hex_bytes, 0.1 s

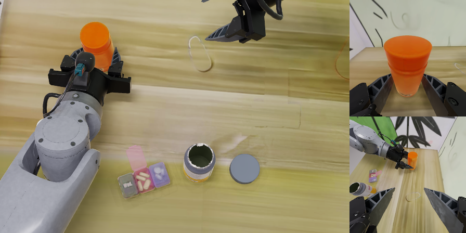R 54 669 373, -64 77 -3, -5 0 100, 66. L -138 822 384, 9 47 88, 99 0 -10, 53. Camera 850, 0 95 30, 100 0 0

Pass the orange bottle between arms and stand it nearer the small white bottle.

8008008008008008003428047FD803800800800DD1
